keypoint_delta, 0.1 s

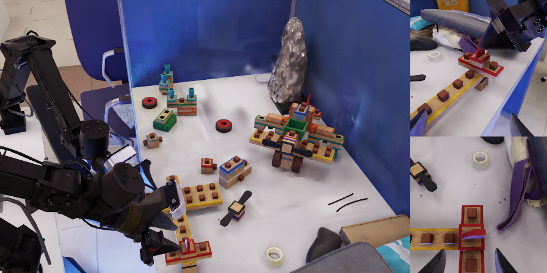R -59 622 459, 71 69 15, 21 -1 -98, 46. L -136 645 573, 73 18 -66, -67 1 -74, 77. Camera 740, 0 63 78, 100 0 0

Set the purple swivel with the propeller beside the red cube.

R491495499495504504497505495 L500500500497500497503501503
